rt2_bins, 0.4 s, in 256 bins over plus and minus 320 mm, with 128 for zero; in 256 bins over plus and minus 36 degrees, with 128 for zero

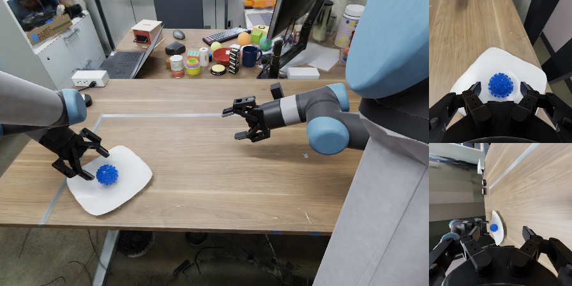R 545 -8 147, 15 89 -44, -7 -43 -90, 85. L 452 378 74, -12 -61 -78, -98 17 1, 78. Camera 18 19 626, 69 3 -72, 2 -100 -2

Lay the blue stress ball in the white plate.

0 128 128 128 128 128 128 0 128 129 135 128 128 128 0
